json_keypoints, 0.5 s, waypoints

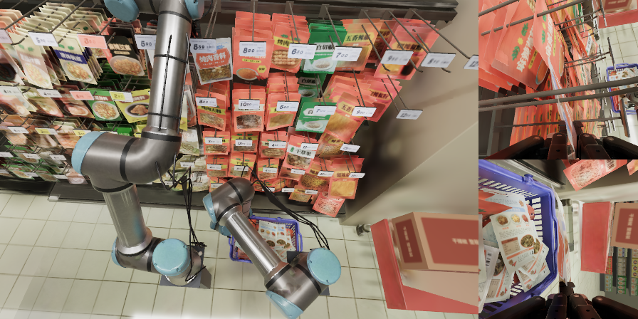R 237 -94 423, -14 -90 -41, -6 -41 91, 2. L 637 217 1468, 22 -39 -89, -96 6 -26, 11. Camera -129 43 1941, 53 1 -85, 5 -100 2
{"right": {"points": [254.4, 13.9, 472.5, 237.9, -89.7, 413.3, 236.5, -98.6, 433.2]}, "left": {"points": [610.7, 263.6, 1575.1, 621.9, 217.5, 1463.8, 651.4, 215.7, 1471.7]}}

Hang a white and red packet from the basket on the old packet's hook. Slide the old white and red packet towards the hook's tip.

{"right": {"points": [254.6, 13.6, 472.5, 238.1, -90.2, 413.7, 236.8, -98.5, 432.4]}, "left": {"points": [605.2, 262.9, 1576.3, 614.7, 216.7, 1464.9, 644.2, 215.2, 1472.2]}}
